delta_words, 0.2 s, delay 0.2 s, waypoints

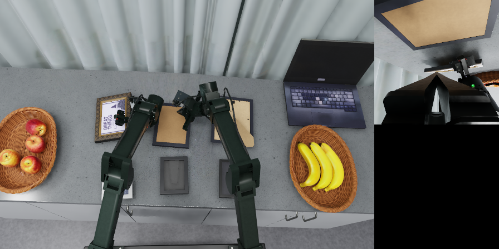R 8 1009 535, -66 71 25, -37 -2 -93, 0. L -221 1084 521, -65 72 24, -75 -66 -9, 67. Camera 1135, 3 90 43, 100 -4 0

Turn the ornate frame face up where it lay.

R down 1 tipaway 0 L right 17 down 12 tipnear 1 tipleft 1 open 3
